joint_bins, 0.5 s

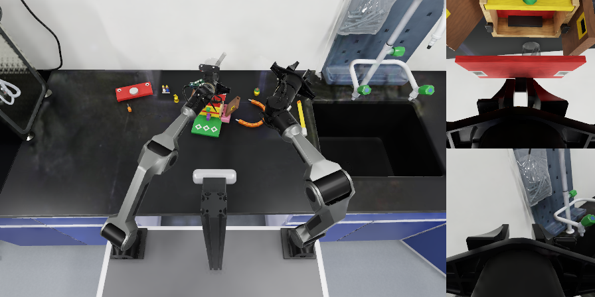R joints 24 92 -80 -85 53 -68, 461 -282 402, 86 -50 -13, -51 -80 -31, 34. L joints -31 146 -142 24 44 -32, 607 8 174, 78 -13 -61, 17 99 0, 16. Camera -199 -12 1038, 50 -2 -87, -1 -100 2

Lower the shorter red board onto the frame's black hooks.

128 128 128 128 128 128 104 129 125 147 132 118 121 0
